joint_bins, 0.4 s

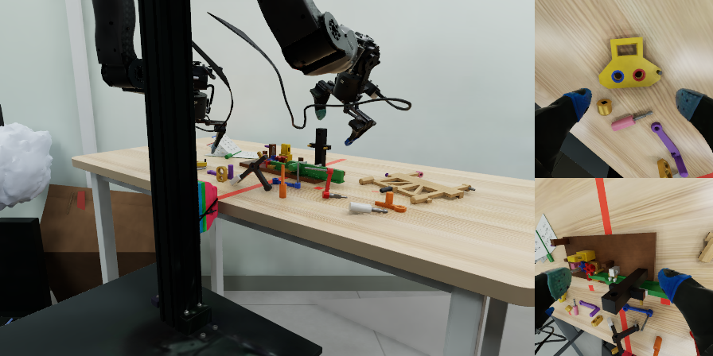R joints 34 15 -18 59 54 -13 -66, 399 -101 118, 33 44 -84, -15 -85 -51, 94. L joints -7 -3 -10 82 3 40 79, 255 246 49, 8 22 -97, 77 -63 -8, 94. Camera -400 -547 230, 75 61 -25, 63 -77 0

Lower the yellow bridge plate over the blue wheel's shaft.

128 128 128 128 128 128 128 253 121 136 116 121 142 125 131 255
